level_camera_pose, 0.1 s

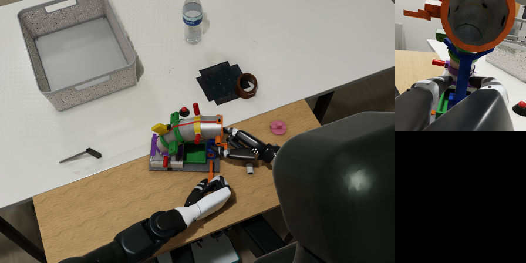R 38 1011 517, -100 -4 -1, 0 -15 99, 21, tips -21 55 216, -14 92 210, -21 60 145, -42 70 137, -64 81 133. L 36 1068 429, 4 57 82, 100 1 -6, 13, tips 25 101 183, 18 136 181, 26 99 132, 45 106 120, 66 117 112. Camera 1107, 0 88 48, 100 0 0
R510753379400496499500485599021t500500500i500500500m500500500r500500500l500500500 L509767357504557582600501494013t500500500i500500500m500500500r500500500l500500500

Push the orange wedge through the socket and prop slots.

R509753379400496500501484599029 L509767357504557582600501494000
